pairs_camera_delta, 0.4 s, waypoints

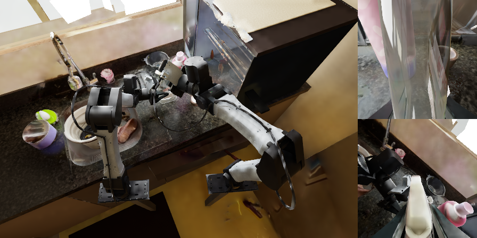R -43 -164 714, -64 -39 66, 48 -88 -5, 27. L -72 -141 955, 91 -19 38, 37 79 -49, 33. Camera 833, -2 -50 -87

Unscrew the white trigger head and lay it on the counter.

R: position x=+8 y=+28 z=+28 rotation rx=+10.9 ry=+10.4 rz=-5.5 grip=-27 | L: position x=-1 y=+1 z=+5 rotation rx=+0.5 ry=-0.1 rz=-0.1 grip=-33
